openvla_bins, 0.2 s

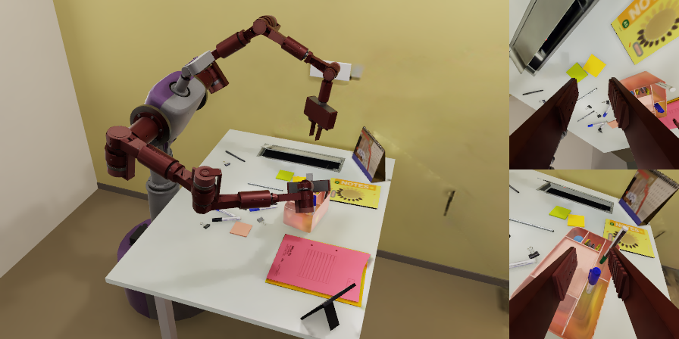R 238 75 1852, 22 6 97, 97 -8 -21, 34. L 273 -156 2038, -13 81 57, 54 54 -65, 33. Camera 1279, 0 -83 -56

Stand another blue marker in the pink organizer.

125 123 126 121 123 118 94 128 128 128 128 128 128 91
